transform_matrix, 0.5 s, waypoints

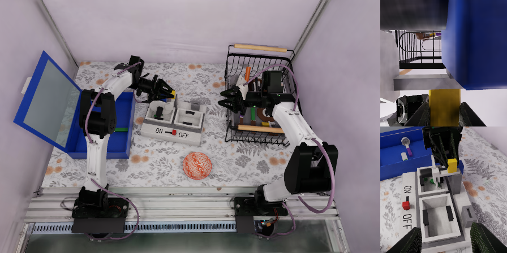R 349 -151 248, 33 85 -42, 93 -37 -1, 37. L 445 50 154, -10 -94 -32, 99 -11 1, 22. Camera -165 8 937, 50 -4 -87, -2 -100 4
right matrix: 0.164 0.929 0.332 0.349 0.383 -0.370 0.846 -0.151 0.909 -0.011 -0.417 0.248; gripper: 0.037
left matrix: 0.047 0.994 -0.103 0.445 0.317 -0.113 -0.942 0.050 -0.947 0.012 -0.320 0.154; gripper: 0.022

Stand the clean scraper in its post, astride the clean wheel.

right matrix: 0.162 0.931 0.328 0.350 0.387 -0.366 0.846 -0.151 0.908 -0.010 -0.419 0.249; gripper: 0.038
left matrix: 0.047 0.994 -0.097 0.447 0.339 -0.107 -0.935 0.051 -0.940 0.011 -0.342 0.149; gripper: 0.037
